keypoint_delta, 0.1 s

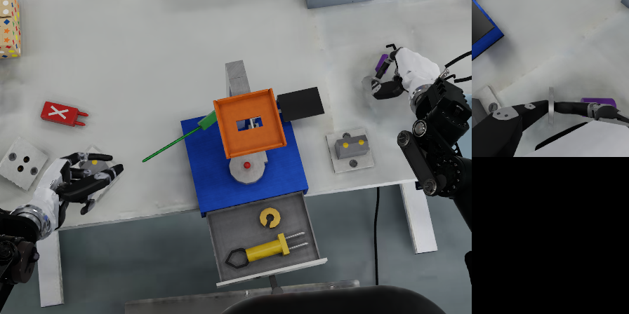R 244 1117 474, -61 77 19, 44 14 88, 4, tips -15 131 189, -17 164 199, -26 128 150, -48 134 144, -69 139 137. L -190 1011 293, 79 9 61, -50 67 55, 38, tips 57 126 193, 60 186 202, 60 135 146, 80 139 136, 101 145 128. Camera 1181, 0 96 29, 100 0 0

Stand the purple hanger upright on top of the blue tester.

R500497495503503498498501491t500500500i500500500 L511504494505498496498500504
